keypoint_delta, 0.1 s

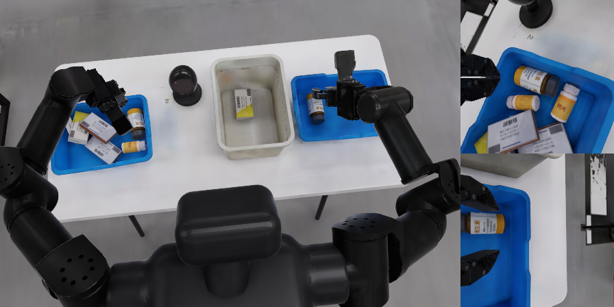R 287 1158 645, -5 82 57, 100 0 9, 61. L -366 1154 609, -1 94 33, -85 17 -50, 0. Camera 1296, -2 94 35, 100 2 0

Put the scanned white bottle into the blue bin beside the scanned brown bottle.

R500500500496500500505500501 L502500498467508477533494520
